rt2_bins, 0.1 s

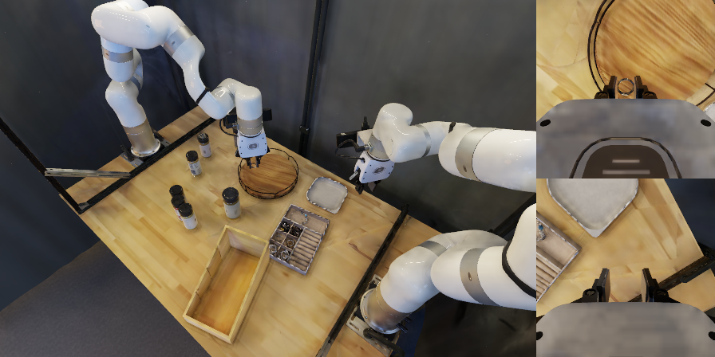R 249 -329 170, 0 0 -100, 80 -61 0, 37. L 145 52 120, 1 0 -100, 75 -66 0, 21. Camera -386 -436 895, 50 40 -77, 62 -79 0

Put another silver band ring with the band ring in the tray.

0 128 128 128 128 128 128 149 116 109 124 128 128 128 217
